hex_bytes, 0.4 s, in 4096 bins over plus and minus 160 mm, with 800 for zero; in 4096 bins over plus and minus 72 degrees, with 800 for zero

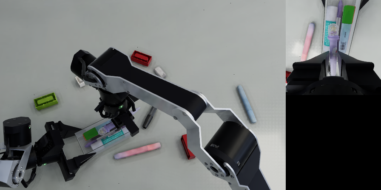R -66 638 279, -1 100 0, -59 0 81, 16. L -156 695 237, 75 52 41, -47 -1 88, 72. Camera 719, 0 87 49, 100 0 0

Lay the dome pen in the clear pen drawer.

9CD83492E8127FE8B0FF4800800800800800800494
